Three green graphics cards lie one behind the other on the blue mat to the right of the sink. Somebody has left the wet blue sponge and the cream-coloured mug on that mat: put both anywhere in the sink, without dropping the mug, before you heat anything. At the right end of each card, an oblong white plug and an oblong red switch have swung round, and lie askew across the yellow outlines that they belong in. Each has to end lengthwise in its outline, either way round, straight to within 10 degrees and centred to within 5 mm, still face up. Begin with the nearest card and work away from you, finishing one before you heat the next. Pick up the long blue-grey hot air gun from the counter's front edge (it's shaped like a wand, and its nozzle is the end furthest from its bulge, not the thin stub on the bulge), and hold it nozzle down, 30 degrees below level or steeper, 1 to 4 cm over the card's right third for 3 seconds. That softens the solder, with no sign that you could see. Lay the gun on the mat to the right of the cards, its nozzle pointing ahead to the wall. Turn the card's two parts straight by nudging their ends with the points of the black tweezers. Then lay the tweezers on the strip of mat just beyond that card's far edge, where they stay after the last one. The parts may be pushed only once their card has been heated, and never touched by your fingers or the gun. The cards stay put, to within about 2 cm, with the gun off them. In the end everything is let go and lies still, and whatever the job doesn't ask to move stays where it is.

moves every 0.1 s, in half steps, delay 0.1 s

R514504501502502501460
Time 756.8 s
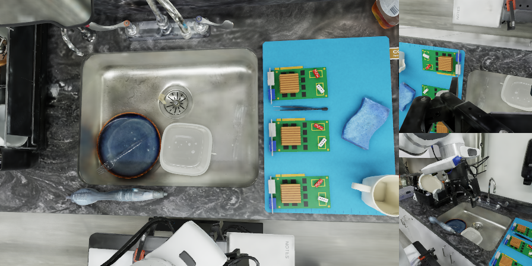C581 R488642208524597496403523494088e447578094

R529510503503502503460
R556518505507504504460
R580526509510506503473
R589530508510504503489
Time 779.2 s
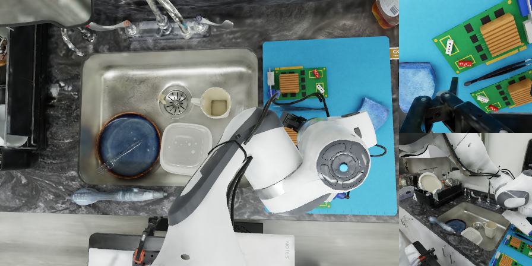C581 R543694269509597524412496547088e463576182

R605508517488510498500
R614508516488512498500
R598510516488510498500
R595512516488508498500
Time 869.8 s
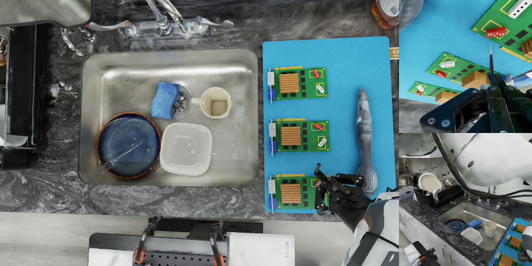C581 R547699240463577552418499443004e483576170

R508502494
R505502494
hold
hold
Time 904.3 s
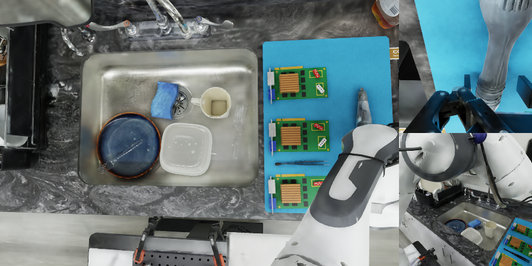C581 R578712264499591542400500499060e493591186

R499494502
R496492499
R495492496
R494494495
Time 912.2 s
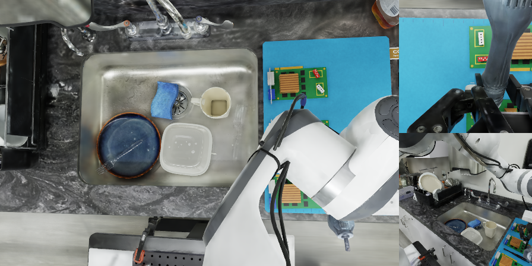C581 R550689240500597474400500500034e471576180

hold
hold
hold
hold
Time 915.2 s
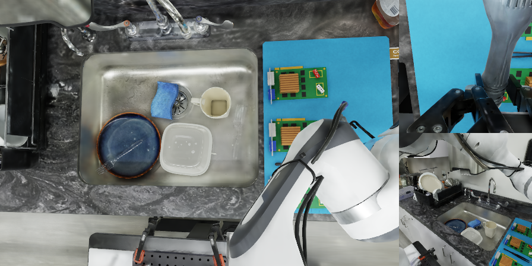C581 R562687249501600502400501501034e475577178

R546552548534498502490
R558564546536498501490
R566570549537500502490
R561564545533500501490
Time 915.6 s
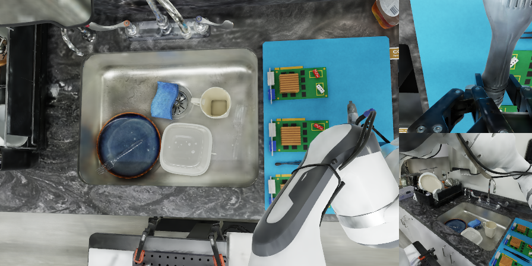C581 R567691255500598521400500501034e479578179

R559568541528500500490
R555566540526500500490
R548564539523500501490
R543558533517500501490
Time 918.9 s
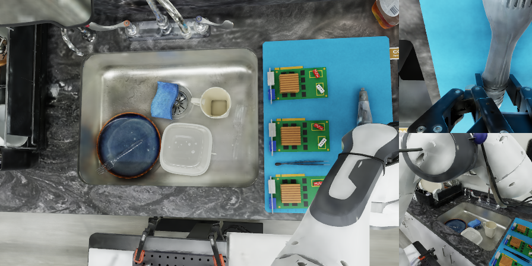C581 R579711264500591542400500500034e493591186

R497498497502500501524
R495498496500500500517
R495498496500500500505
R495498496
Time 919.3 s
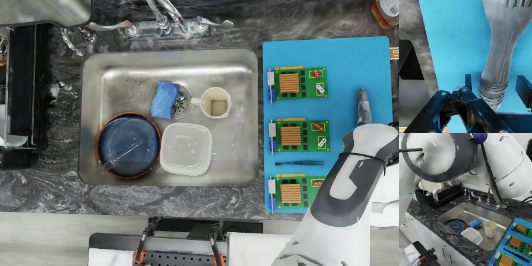C581 R579711264500591542400500501058e493591186

R495498496
R495498496
R495498496
R495498496
R495498496
R497500497
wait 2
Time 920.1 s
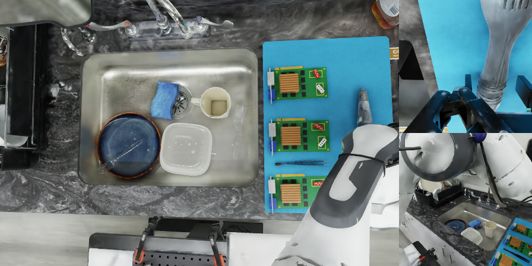C581 R579711264500591542400500501058e492591185

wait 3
R502486494
R502472488
R499442476498498499500
R496418461496496499500
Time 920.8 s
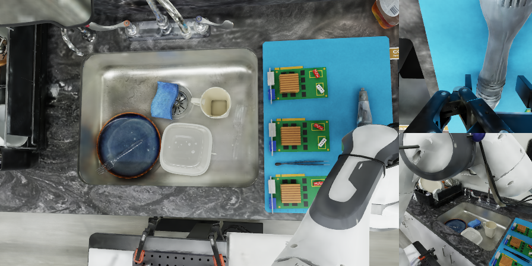C581 R579709264501590543400501501058e492590184

R484416453491486495500
R472424449485480493500
R458454457479470488500
R448482465473464483500
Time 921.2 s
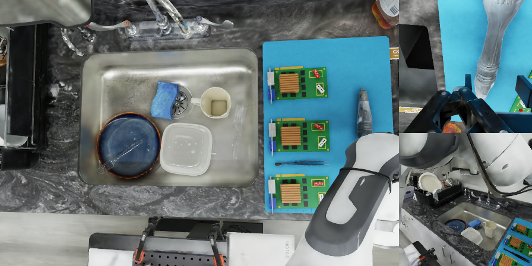C581 R578697260502591541400505494058e488584180

R445502473471460479500
R448510475469458477500
R455510476470458473500
R459506474470456473500
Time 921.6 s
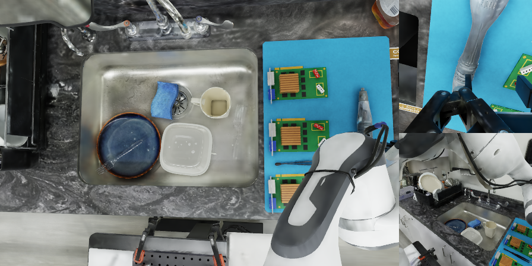C581 R570696257504595531404512474058e482579178

R462502474473456473500
R462500474473456473500
R463498472473458473500
R463498472473458473500
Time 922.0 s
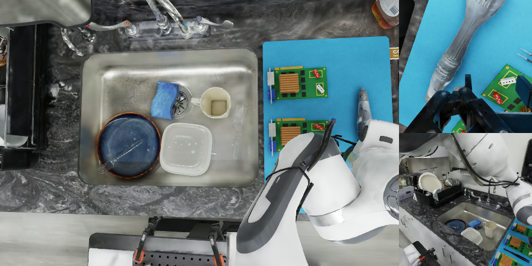C581 R563698255511597520415519451058e477577177

R464496475473458473500
R464496475473458473500
R465494476474460471500
R464494478474462471500
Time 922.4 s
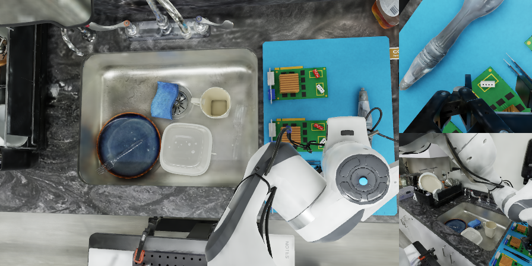C581 R556699253520597511433522429058e473575175

R464494478476464472500
R464494481476464472500
R467492480478464474500
R468492482479462472500
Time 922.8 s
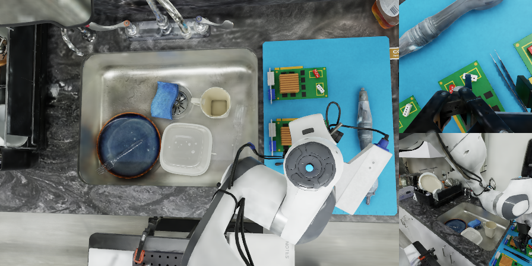C581 R549700251530595504453519414058e468573174

R470490480479462472500
R470490480479464472500
R471488481479466472500
R477488484482470475500
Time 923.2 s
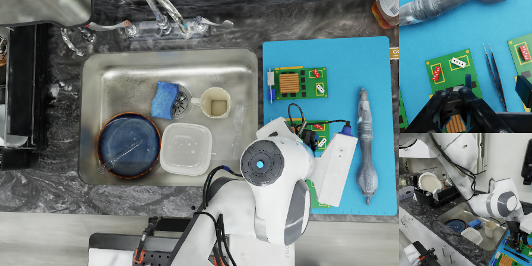C581 R542700249541591501476512404058e465571171

R486486486485476477500
R494484485488482480500
R501482486490486481500
R504480485490488481500
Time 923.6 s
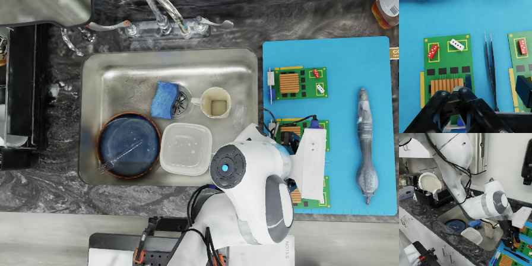C581 R536702248548588502493506400058e464570169

R506478487490490481500
R507478488491492482500
R510478490494492482500
R516478490497496485500
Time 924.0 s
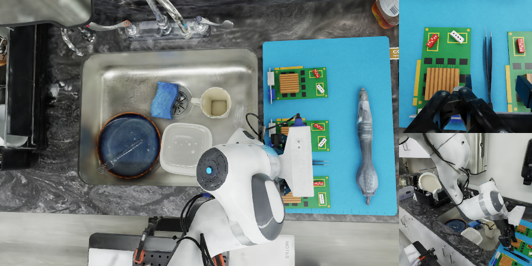C581 R534702247552585502503501400058e463569168

R520478491497502487500
R525478492499504489500
R526476493500506490500
R527476496500506490500
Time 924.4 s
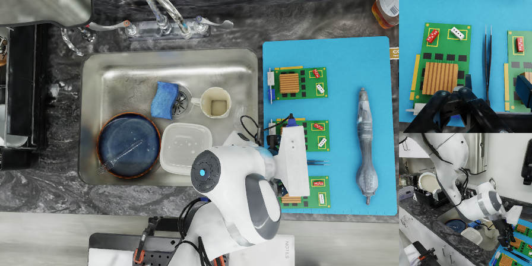C581 R533702247553584503505500400058e462569168

R527476496500506490500
R523478498502504491500
R517484501501504493500
R512490505
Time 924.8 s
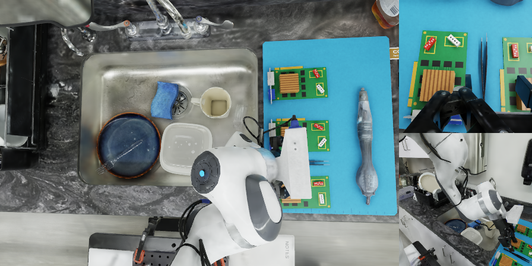C581 R535700245556583502504500400058e462569167

R506498505
R504502508
R503504505
R503504503
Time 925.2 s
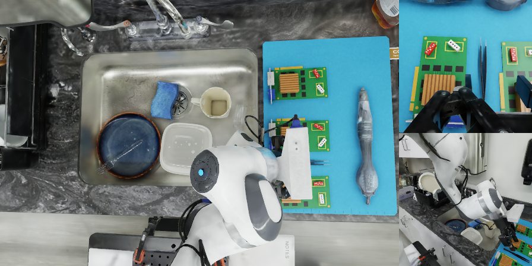C581 R536698246557582501503500400058e462568166

R503506503
R503506503
R503506503
R503506503
R503506503
R503506503
R503506503
R502504501
hold
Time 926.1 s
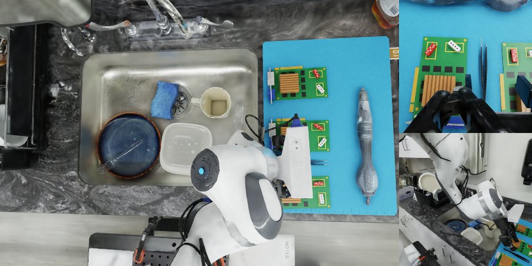C581 R536699246558582501503499400058e462569167

hold
hold
hold
hold
R506512502502502501463
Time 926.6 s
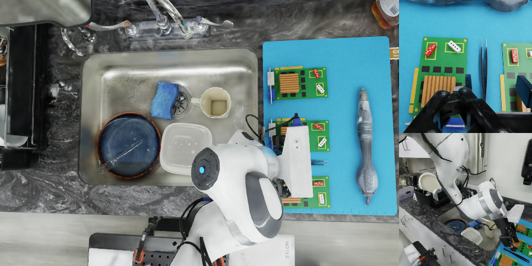C581 R536699246558582501503499400058e462569168

R512526505502504501463
R522542505502506501464
R531552507502506501480
R533554507502506501495
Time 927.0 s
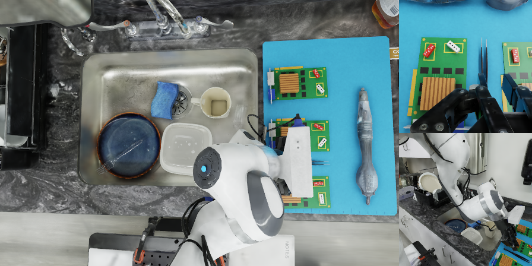C581 R537701246558582500501499400024e463570170

R531548507
R528540507
R523530506
R519522505
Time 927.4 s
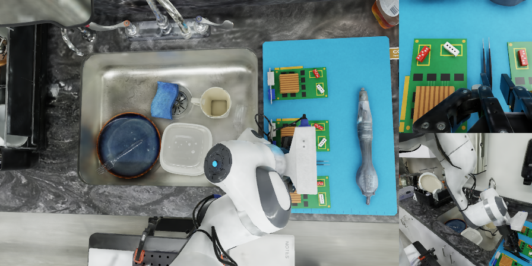C581 R541708246557582498499499400021e464573177

R517518504
R516514503
R516514503
R517514501
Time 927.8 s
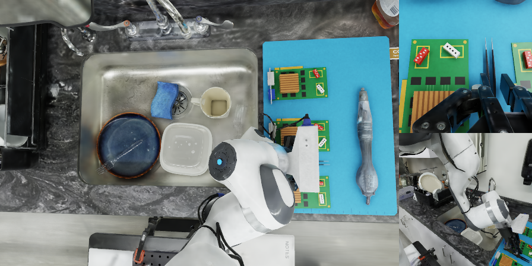C581 R542711247557582498498499400021e464575180

R514512501
R513510500
R510506500
R507502501
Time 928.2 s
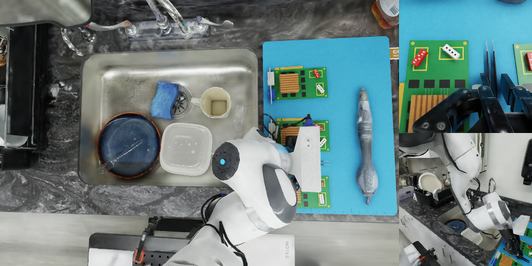C581 R544713247557582498498499400021e465576182

R507500501
R507500501
R506500499
R504502498
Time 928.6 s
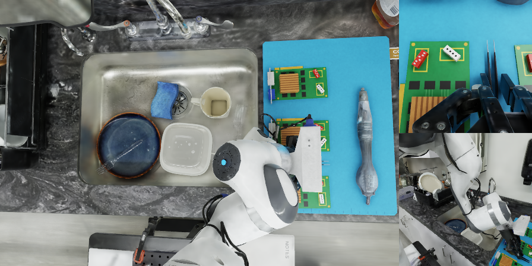C581 R544713247557582499499500400021e465576182

hold
hold
hold
hold
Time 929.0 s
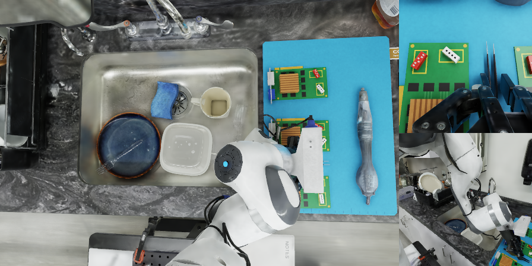C581 R545713247557582499499500400021e465576182

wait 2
R499498502500502500479
R499498502500502500479
R499498502500502500480
R499500502500502500495
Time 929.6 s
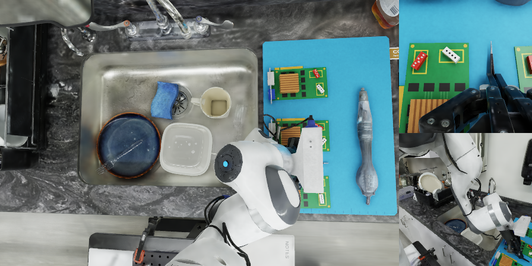C581 R545713247557582499499500400005e465577182

hold
hold
hold
hold
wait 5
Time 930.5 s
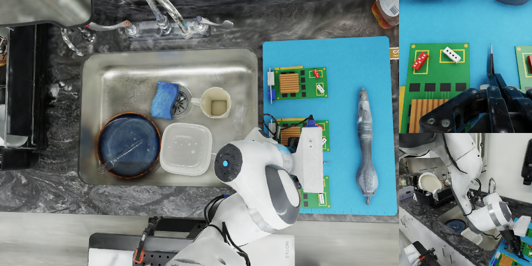C581 R545713247557582499498501400005e465577182

hold
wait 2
R500486500
R500470500
R500446500502502504496
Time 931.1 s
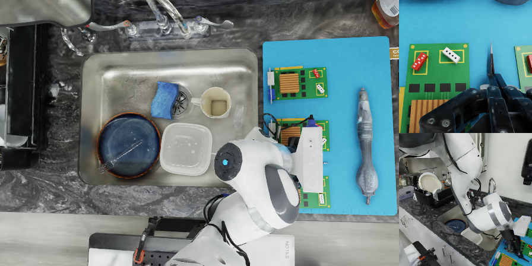C581 R545713247557582499497500400005e465576182

R499424502504502508496
R498420506509506518496
R498422506514512527496
R501436506518516535496
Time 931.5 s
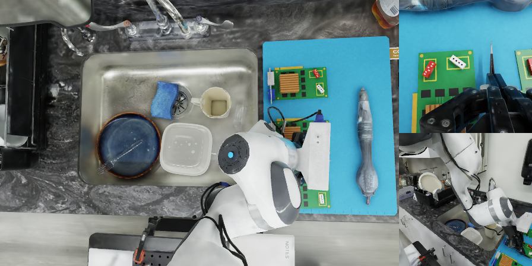C581 R545707250553585498492502400005e465575180

R505452507521518538496
R506462508522520539496
R507468511522522539496
R507470514522522539496
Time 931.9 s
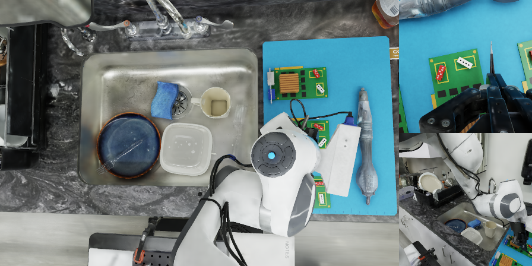C581 R545702252535594501477510403005e468573175

R509468518524522538496
R512468517524522538496
R516470518524522538496
R518472520524522538496
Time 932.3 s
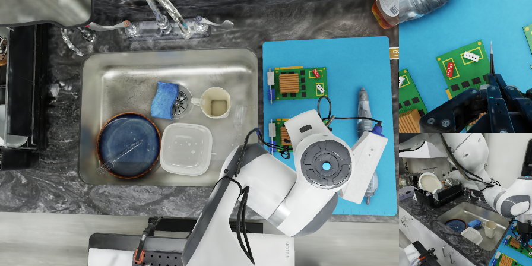C581 R545700255515598509461515409005e471573174

R522474521522522536496
R523480522522522536496
R525484523522522536496
R527486524522522536496
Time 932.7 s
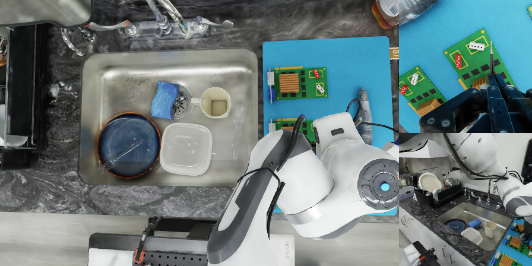C581 R545697258496598520445515417005e474574173

R529486524522524536496
R529484524524524538496
R529484524524524538496
R531484523524524538496
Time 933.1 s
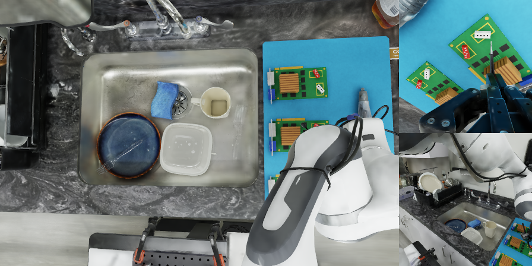C581 R545695262479592533432510428005e479577175

R530484520522522533496
R529488516517516524496
R527494512515514520496
R524500512515514520496
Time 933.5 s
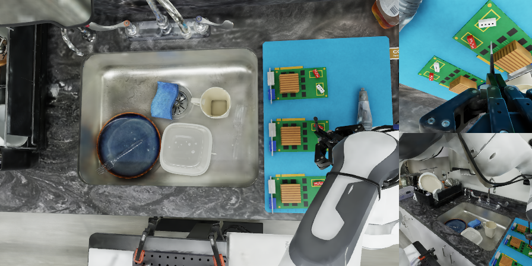C581 R547694266467583545422503437005e485579175

R522500508511510515496
R523506501511508509496
R524508499509504505496
R520504498506502502496
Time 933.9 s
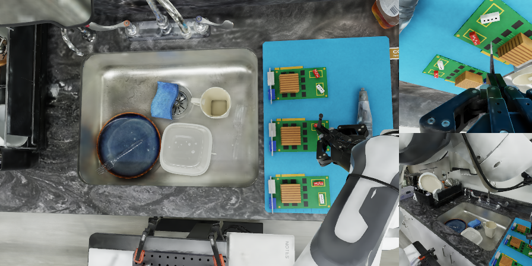C581 R547695268463578551418499442005e488582176

R519500495
R519496495
R518494494
R519494492
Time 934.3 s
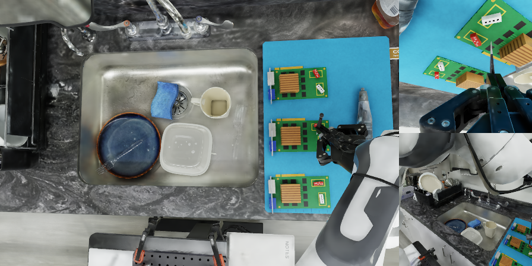C581 R548696268462577552418498443005e489582177

R518494491
R511496493
R504500495
hold
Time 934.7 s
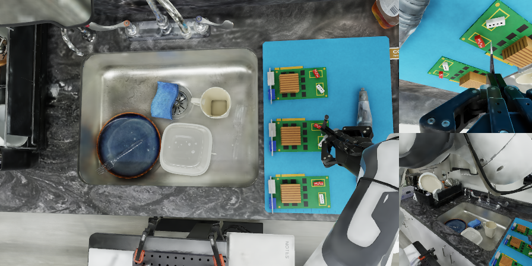C581 R550695267463576553418499443005e489583176

R496502502
hold
hold
hold
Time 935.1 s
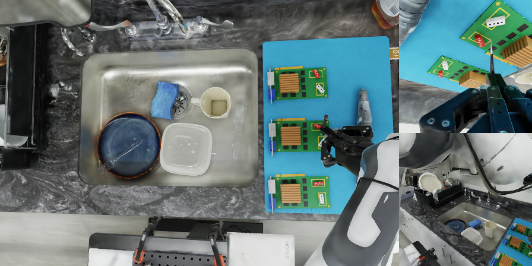C581 R550695268463576553418499443005e490583176

hold
R504502493
R509504486
R513506477
R520506470
R522508464
R522508464
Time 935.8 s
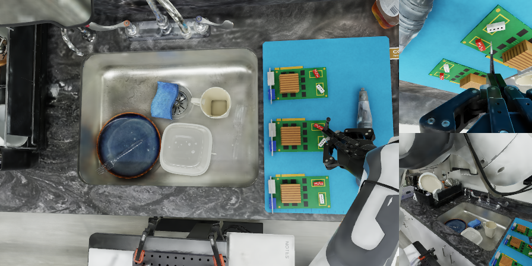C581 R552696266463576553418500443005e490583176

R516508471
R514510480
R511512486
R509510492
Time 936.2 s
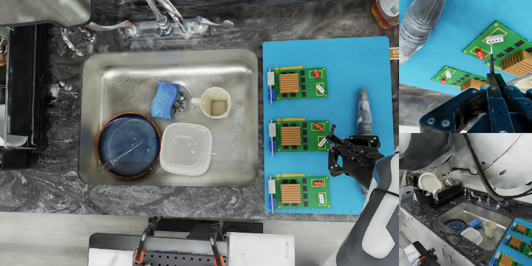C581 R554697262463576553418500443005e492583175

R508510496
R509512502
R509510502
R507508504
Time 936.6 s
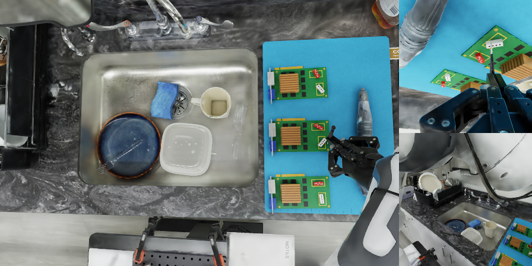C581 R554699262463576553418499443005e492584175

R506506502
R506502502
R506500502
R503498503
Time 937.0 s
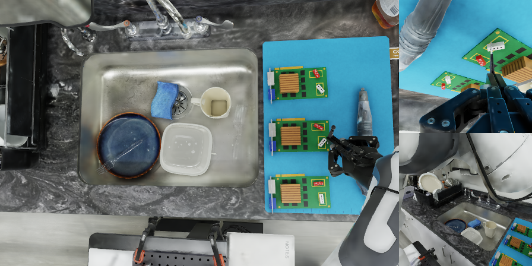C581 R555700262463576553418499443005e493585176

R500498503
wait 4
R493500502
R489498501
R482496500
R478496498
R480496496
R481496495
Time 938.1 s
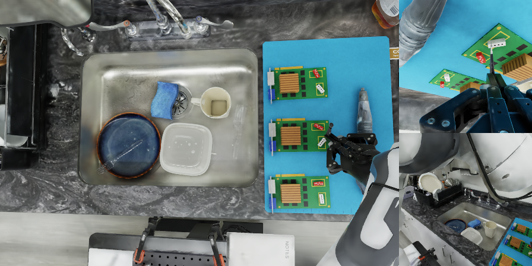C581 R553700264462576552419499442004e492585177

R479498493
R483498496
R484500497
R493500499
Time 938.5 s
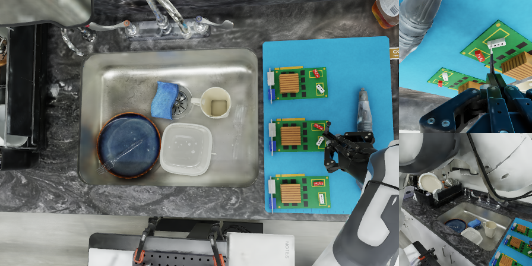C581 R552700265462576552419499441004e492585177

R500500500
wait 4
R504496501
R506492502
R505490507
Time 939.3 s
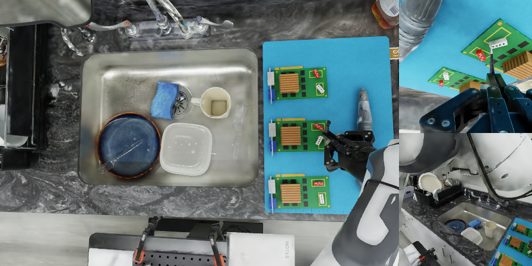C581 R552700265462576552419500442004e492585177

R505488509
R506490515
R508494519
R505494519
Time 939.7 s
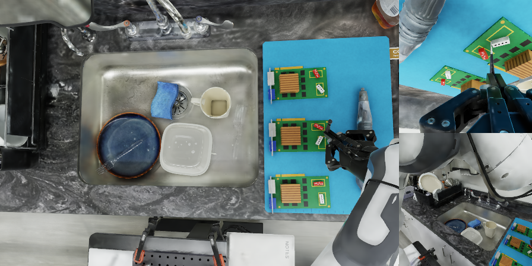C581 R553699266463576553419500442004e492585177

R503496518
R497496516
R496496515
R497496510
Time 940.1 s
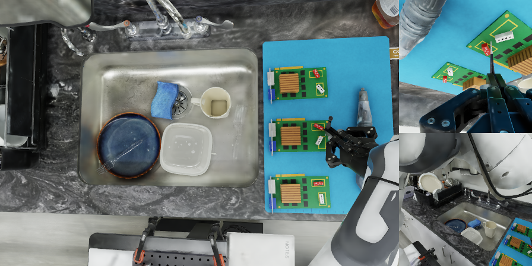C581 R553698267463576553419501442004e492585177

R498498509
R501498506
R501498506
R501498506
R499500504
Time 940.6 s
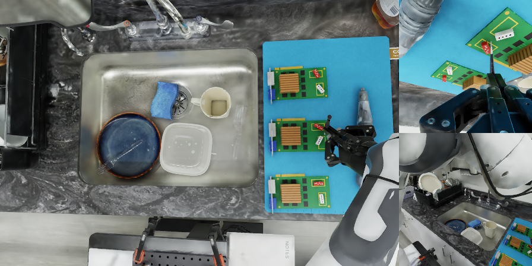C581 R553698268463576553419500442004e492585178

R496504502
R494508498
R492512494
R491514492
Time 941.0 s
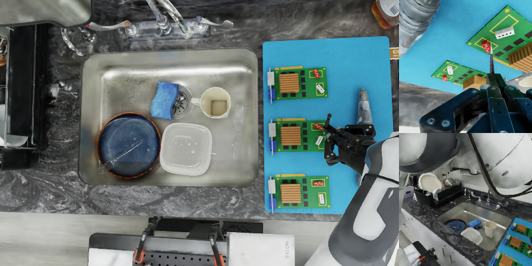C581 R552698269463576553418500443004e492585178

R491516495
R493516496
R494512498
R495510496
